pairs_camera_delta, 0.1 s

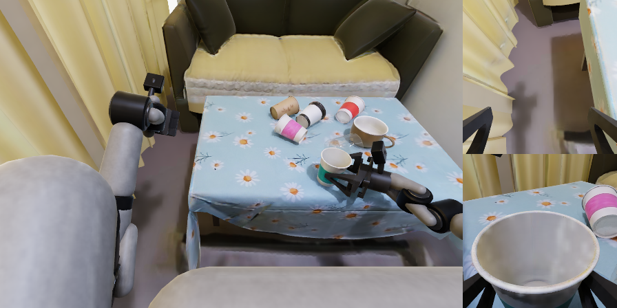R 282 39 637, -86 -26 44, 50 -61 62, 69. L -215 -95 654, -11 -7 99, 98 18 12, 89. Base. Camera 534, 0 -70 -71

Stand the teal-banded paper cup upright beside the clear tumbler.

R: position x=+1 y=+0 z=+1 rotation rx=+0.4 ry=+0.0 rz=+0.1 grip=-1 | L: position x=+0 y=+0 z=+0 grip=+1 | base forward=+0 left=+0 turn_left=+0.0
